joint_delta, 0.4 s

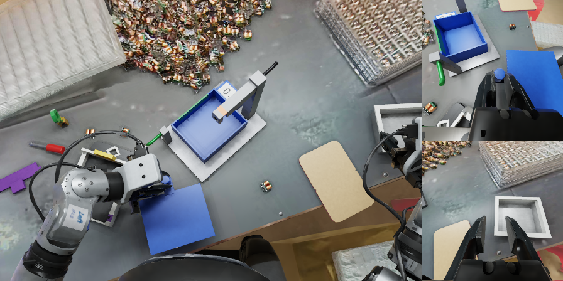R joints -17 -33 -33 3 -3 51 50, 312 -348 83, 77 8 -63, 10 -99 -1, 33. L joints -7 46 -6 -32 -4 42 -63, 217 92 65, 21 -71 -68, -95 -30 2, 16. Camera 107 3 718, 28 0 -96, 2 -100 0

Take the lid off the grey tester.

R478518512546484476467499 L542476480553532399534484
